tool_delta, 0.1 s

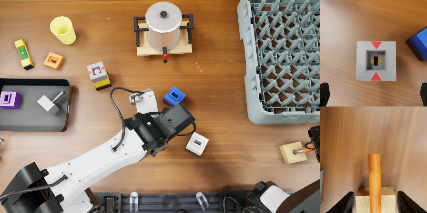R 475 816 132, 25 97 4, 17 -1 -99, 45. L -40 768 206, -14 86 49, 96 0 29, 91. Camera 898, -1 95 30, 100 1 0

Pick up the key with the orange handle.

R491503533500497496499 L500500500500500500501
